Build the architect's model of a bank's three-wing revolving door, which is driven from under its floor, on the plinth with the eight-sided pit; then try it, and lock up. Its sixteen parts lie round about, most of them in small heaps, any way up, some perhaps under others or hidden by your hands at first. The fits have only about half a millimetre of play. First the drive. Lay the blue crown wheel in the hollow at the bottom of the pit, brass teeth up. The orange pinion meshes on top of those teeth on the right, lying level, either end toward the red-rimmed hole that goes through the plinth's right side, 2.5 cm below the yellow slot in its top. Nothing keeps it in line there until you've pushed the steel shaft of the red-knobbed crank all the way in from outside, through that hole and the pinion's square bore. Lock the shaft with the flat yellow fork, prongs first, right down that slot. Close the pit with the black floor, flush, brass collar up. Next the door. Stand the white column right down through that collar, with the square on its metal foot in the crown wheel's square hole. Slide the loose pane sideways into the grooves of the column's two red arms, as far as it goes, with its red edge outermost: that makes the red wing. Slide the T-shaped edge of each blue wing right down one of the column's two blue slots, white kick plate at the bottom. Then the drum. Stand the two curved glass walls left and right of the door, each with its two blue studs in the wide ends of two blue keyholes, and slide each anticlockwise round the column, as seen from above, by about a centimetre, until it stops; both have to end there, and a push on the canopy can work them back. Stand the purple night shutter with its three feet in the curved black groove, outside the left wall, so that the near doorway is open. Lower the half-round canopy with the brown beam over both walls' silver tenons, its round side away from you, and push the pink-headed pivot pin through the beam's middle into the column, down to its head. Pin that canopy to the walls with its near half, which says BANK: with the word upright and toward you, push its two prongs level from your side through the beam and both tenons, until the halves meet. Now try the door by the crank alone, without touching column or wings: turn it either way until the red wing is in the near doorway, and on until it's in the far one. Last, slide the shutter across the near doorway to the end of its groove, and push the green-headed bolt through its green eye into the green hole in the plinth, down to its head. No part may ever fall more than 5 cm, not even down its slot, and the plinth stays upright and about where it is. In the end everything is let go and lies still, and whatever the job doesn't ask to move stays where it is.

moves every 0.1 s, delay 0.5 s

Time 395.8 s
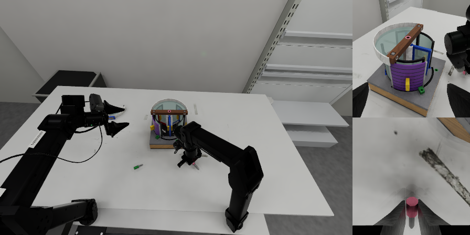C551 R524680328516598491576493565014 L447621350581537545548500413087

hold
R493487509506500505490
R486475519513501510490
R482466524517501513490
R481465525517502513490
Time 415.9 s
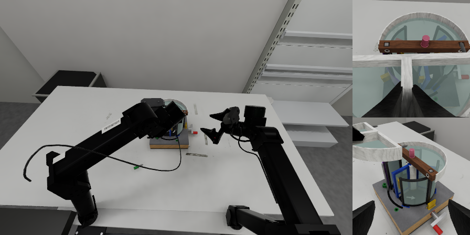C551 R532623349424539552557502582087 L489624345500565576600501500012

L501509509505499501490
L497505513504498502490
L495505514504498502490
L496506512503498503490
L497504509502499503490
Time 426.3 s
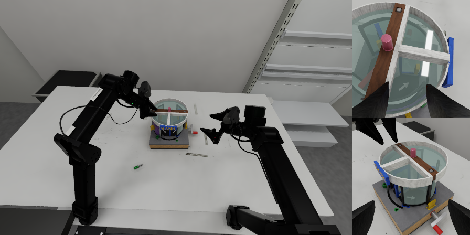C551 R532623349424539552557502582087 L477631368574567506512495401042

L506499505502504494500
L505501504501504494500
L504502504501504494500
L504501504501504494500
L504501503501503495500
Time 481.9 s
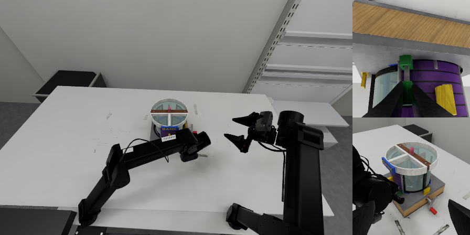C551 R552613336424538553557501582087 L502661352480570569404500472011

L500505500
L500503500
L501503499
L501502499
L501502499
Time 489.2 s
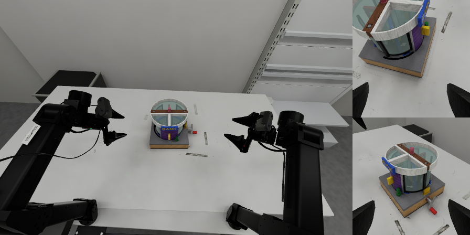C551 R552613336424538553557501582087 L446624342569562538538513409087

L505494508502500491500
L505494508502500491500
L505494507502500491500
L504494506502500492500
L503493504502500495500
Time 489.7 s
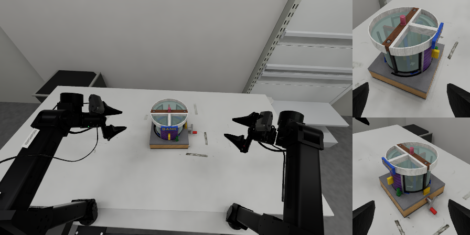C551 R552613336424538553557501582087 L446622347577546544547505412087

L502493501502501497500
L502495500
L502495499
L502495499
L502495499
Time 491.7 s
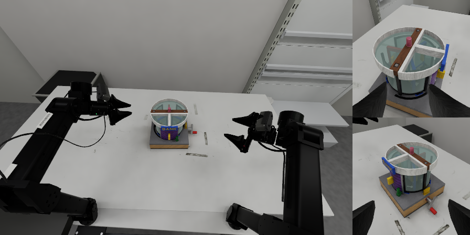C551 R552613336424538553557501582087 L453616360584542535537502407043

L516521508497509506500
L519520508498510506500
L519522508498510506500
L514522504497507505500
L512517500498505503500
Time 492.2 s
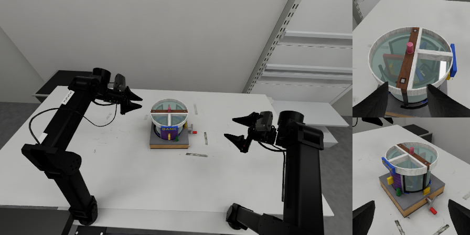C551 R552613336424538553557501582087 L462620370584551518520503402043

L511514500499504503500
L509513501499503502500
L506512501499502502500
L506511502
L506510502499501502500
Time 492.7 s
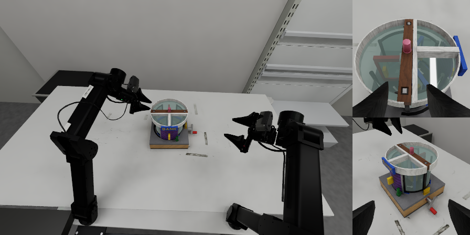C551 R552613336424538553557501582087 L471627372583555507507502400043

L505510502499502502500
L505511501499502502500
L503510500498501502500
L502507500
L500506501
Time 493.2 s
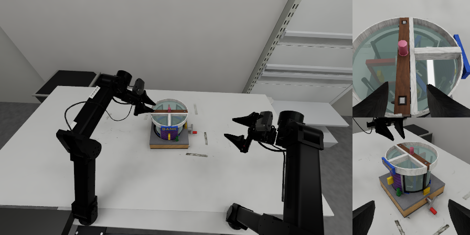C551 R552613336424538553557501582087 L475630373583556504503503400043

L499506501
L499506500
L499506500
L500504500
L500502500
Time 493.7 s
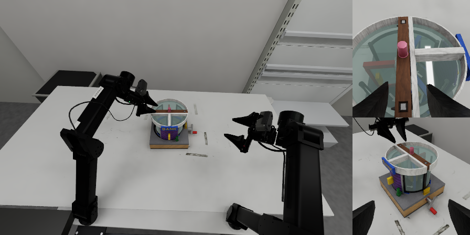C551 R552613336424538553557501582087 L476632373582557503502502400043

hold
hold
hold
hold
L505504500
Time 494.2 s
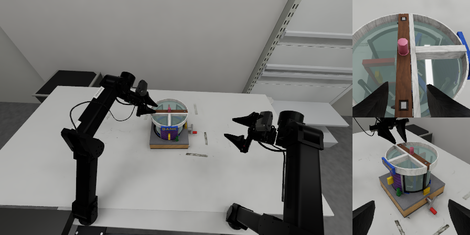C551 R552613336424538553557501582087 L476633373582558502502501400043

L509508501
L510507502
L506500502
L505498502
L506500501
L506501501
L505500501
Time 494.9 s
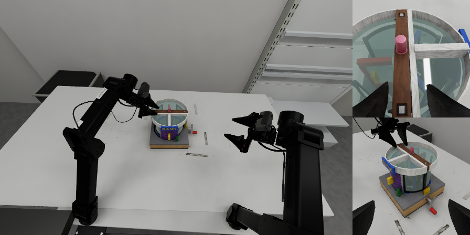C551 R552613336424538553557501582087 L478637373581558501501500400043

L505499501
L504499501
L504499501
L502498501501500500460
L501497501501500500460
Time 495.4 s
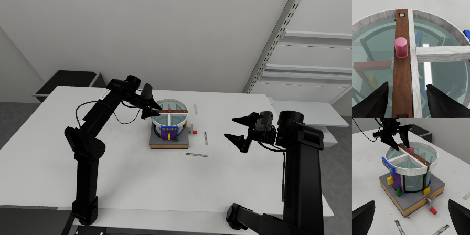C551 R552613336424538553557501582087 L481638373581558501501500400043

L500498500500499499472
L501498499500500499473
L501498500500500499473
L501498500
L501498500
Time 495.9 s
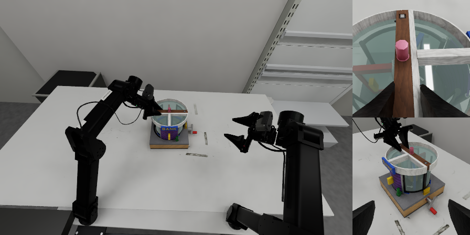C551 R552613336424538553557501582087 L482639373581559502501501400028

L500498500
L501498500
hold
hold
hold
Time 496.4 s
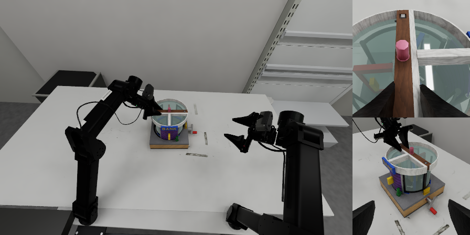C551 R552613336424538553557501582087 L482639373581559502501501400028

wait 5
L500499499500500500515
L500499499500500500515
L500499500500500500512
L498504501
L497505500
L497506500
L498503500
L492495500
L486487499
L474478498500497499540
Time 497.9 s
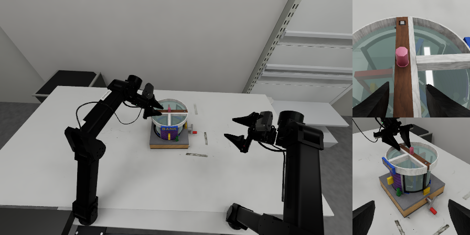C551 R552613336424538553557501582087 L483637373582557501501501400041

L467472496499495498540
L463468491501490495532
L464467485501487493514
L469471484503486492505
L472478482503486491500
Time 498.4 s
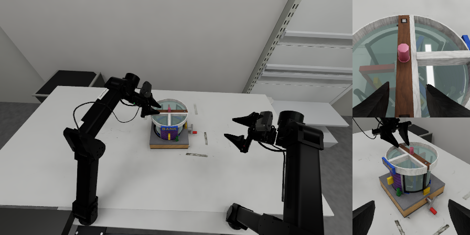C551 R552613336424538553557501582087 L477633374581558504503501400055

L480486487502490493500
L482490485503490493500
L482496479502490493500
L482493480503490493500
L486495484504492494500
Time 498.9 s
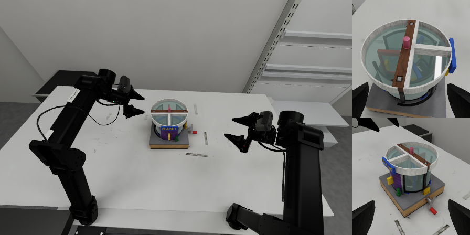C551 R552613336424538553557501582087 L460621366583551521524501403087

L490500487503494495500
L493501489502495496500
L494499491502496497500
L495498493502497497500
L496498494502498498500
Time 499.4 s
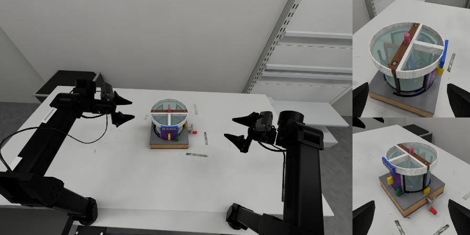C551 R552613336424538553557501582087 L452619357583543536540501408087

L496499494502498498500
L496499494502498498500
L497499494502498498500
L498498495
L498497498
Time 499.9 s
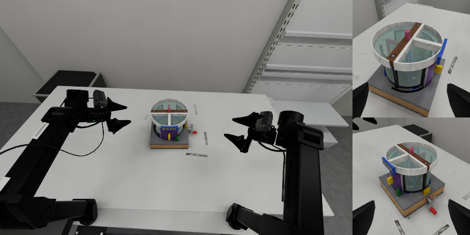C551 R552613336424538553557501582087 L449621352582540542546500411087

L499497500
L500498500
L500498500
L500497500
L500498500
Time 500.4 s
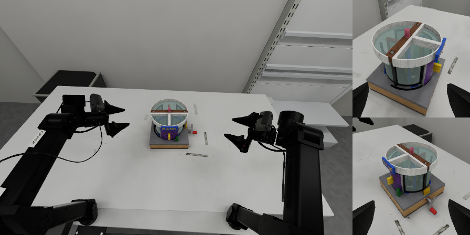C551 R552613336424538553557501582087 L447621350581538545548500412087

hold
hold
hold
hold
hold
hold
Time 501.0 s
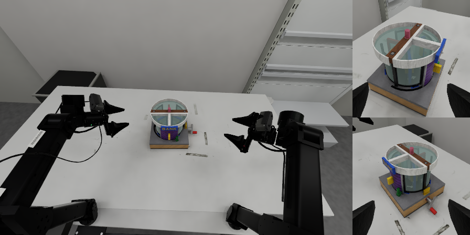C551 R552613336424538553557501582087 L447621350581537545548501412087

hold
hold
hold
hold
hold
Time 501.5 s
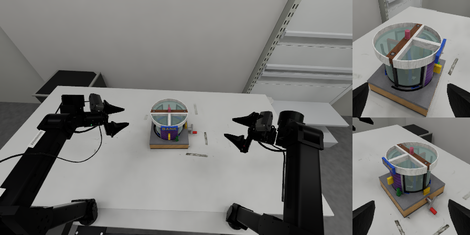C551 R552613336424538553557501582087 L447621350581537545548501412087

hold
hold
hold
hold
hold
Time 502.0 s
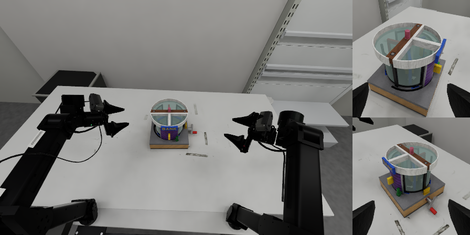C551 R552613336424538553557501582087 L447621350581537545548501412087

done
